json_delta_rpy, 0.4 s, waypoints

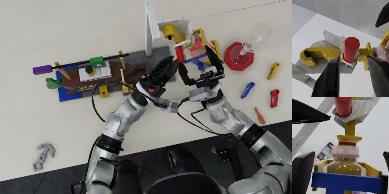R 350 -124 196, 85 33 41, 2 -80 60, 74. L 335 -66 224, 50 -76 42, -2 -50 -87, 28. Camera 142 39 844, 19 -4 -98, -19 -98 0

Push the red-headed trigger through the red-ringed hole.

{"right": {"position": {"x": -18.3, "y": 7.8, "z": 18.4}, "rotation": {"roll": 5.3, "pitch": 3.7, "yaw": 6.3}, "grip": 0.50}, "left": {"position": {"x": -4.6, "y": 65.1, "z": -7.5}, "rotation": {"roll": -4.2, "pitch": 8.1, "yaw": 5.0}, "grip": 0.00}}
